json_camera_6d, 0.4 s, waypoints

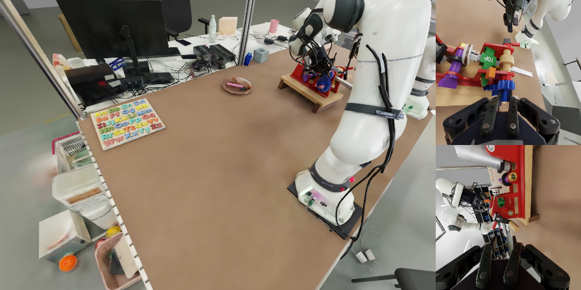R 839 -477 1075, -62 74 -27, 29 53 80, 42. L 595 -384 983, 65 59 48, 48 17 -86, 20. Camera 669, 7 -65 -76
{"right": {"position": [0.839, -0.477, 1.075], "rotation": [-0.731, -0.416, 0.541, 0.289, 0.529, 0.798], "gripper": 0.042}, "left": {"position": [0.595, -0.384, 0.983], "rotation": [0.591, -0.788, 0.173, 0.483, 0.173, -0.858], "gripper": 0.020}}

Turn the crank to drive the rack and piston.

{"right": {"position": [0.831, -0.453, 1.100], "rotation": [-0.727, -0.595, 0.343, -0.038, 0.534, 0.845], "gripper": 0.042}, "left": {"position": [0.596, -0.384, 0.983], "rotation": [0.581, -0.794, 0.177, 0.483, 0.161, -0.861], "gripper": 0.000}}
